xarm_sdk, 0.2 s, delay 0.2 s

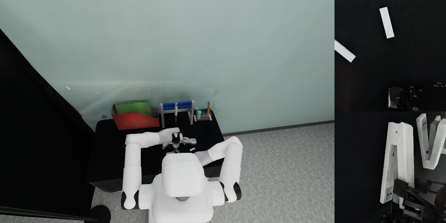R 386 -73 29, 71 18 -68, 66 16 73, 0. L 384 -29 42, -1 0 -100, -100 -8 1, 20. Camera -119 52 1247, 62 -3 -79, -7 -100 -2
right.set_servo_cartesian([386.2, -72.8, 28.5, 133.1, -0.4, 104.1])
right.set_gripper_position(0)
left.set_servo_cartesian([384.0, -29.5, 42.3, 179.5, 0.0, -85.6])
left.set_gripper_position(247)

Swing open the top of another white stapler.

right.set_servo_cartesian([388.6, -69.9, 17.6, 133.3, -0.2, 104.1])
left.set_servo_cartesian([385.0, -28.4, 42.5, 179.9, 0.4, -86.0])
left.set_gripper_position(0)
